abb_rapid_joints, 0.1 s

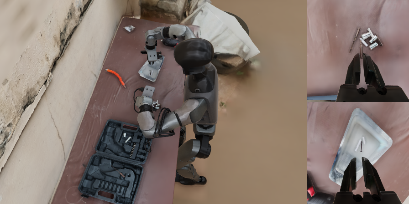R joints -73 -75 80 40 15 -35 71, 263 -294 75, -7 17 -98, 95 30 -1, 10. L joints -83 47 -80 -15 -50 46 -30, 221 -12 55, -9 -49 -86, -99 14 2, 6. Camera 73 674 1119, 10 -55 -83, -98 -19 1
T_ROB_R: MoveAbsJ [-72.7,-75.4,80.1,39.6,15.0,-35.2,70.7], vmax, fine, tool0;
T_ROB_R: g_MoveTo 10.0;
T_ROB_L: MoveAbsJ [-83.4,46.7,-80.4,-15.3,-50.3,46.5,-29.9], vmax, fine, tool0;
T_ROB_L: g_MoveTo 6.2;

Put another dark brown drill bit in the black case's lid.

T_ROB_R: g_MoveTo 9.1;
T_ROB_L: MoveAbsJ [-83.6,47.0,-80.2,-15.5,-50.0,46.5,-29.8], vmax, fine, tool0;
T_ROB_L: g_MoveTo 0.0;
